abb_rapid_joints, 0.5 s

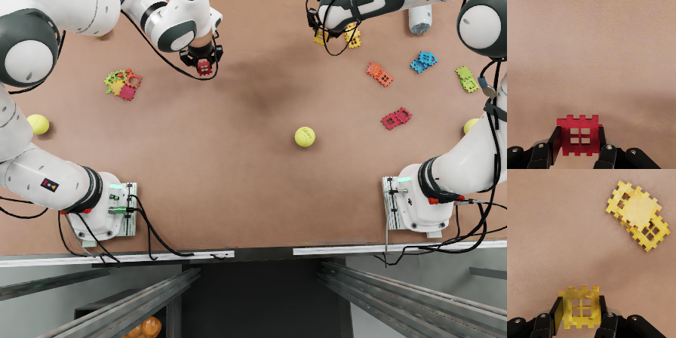R joints 21 27 8 -114 -8 141 65, 534 -241 72, 0 -3 -100, -50 -86 3, 44. L joints -28 21 -12 -126 14 145 -61, 424 179 75, 2 6 -100, 17 -98 -5, 44. Camera -168 23 1052, 22 -1 -97, -3 -100 0
T_ROB_R: MoveAbsJ [21.0,27.4,7.7,-114.4,-7.8,141.2,64.7], vmax, fine, tool0;
T_ROB_R: g_MoveTo 43.7;
T_ROB_L: MoveAbsJ [-28.4,21.5,-11.9,-125.8,14.3,144.5,-60.8], vmax, fine, tool0;
T_ROB_L: g_MoveTo 43.7;

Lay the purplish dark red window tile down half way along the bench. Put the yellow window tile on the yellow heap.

T_ROB_R: MoveAbsJ [9.0,28.5,6.5,-114.1,-4.5,142.8,47.7], vmax, fine, tool0;
T_ROB_R: g_MoveTo 3.8;
T_ROB_L: MoveAbsJ [-38.7,39.1,-13.6,-99.1,13.4,136.1,-69.7], vmax, fine, tool0;
T_ROB_L: g_MoveTo 3.3;
